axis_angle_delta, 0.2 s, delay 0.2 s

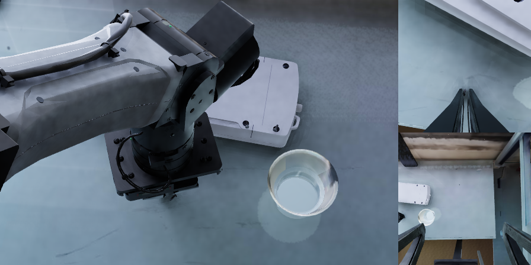R 283 -275 308, 48 0 -88, 0 -100 0, 98. L 256 35 13, -4 0 -100, 31 -95 -2, 9. Camera 1 -1 719, 41 0 -91, 7 -100 3

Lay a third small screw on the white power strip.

right position: 0.0 0.0 0.0; gripper: 9.8
left position: -0.3 0.6 0.9; rotation: 0.87 0.25 0.42 2.2; gripper: 0.0
